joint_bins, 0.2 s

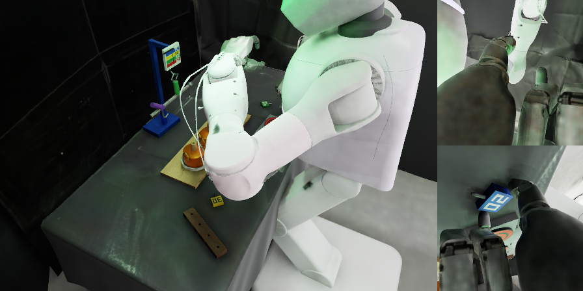R joints 118 -66 -87 107 -111 -37 16, 207 -264 12, -21 23 -95, -75 -66 0, 45, tips -49 -69 200, -46 -124 200, -24 -79 95, -4 -82 90, 15 -87 80. L joints 72 -54 16 121 -92 -4 19, 298 -60 348, -20 -77 -61, 55 -60 58, 47, tips -50 69 198, -48 127 198, -25 78 98, -4 80 93, 15 85 83. Camera -16 879 870, 32 -66 -68, -90 -43 -2

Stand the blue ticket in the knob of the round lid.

128 128 128 128 128 128 128 129 128 128 128 128 128 128 128 128 128 128 128 128 128 128 128 128 128 128 128 128 128 128 136 128 128 128 128 128 128 128 128 128 128 128 128 128 128 128
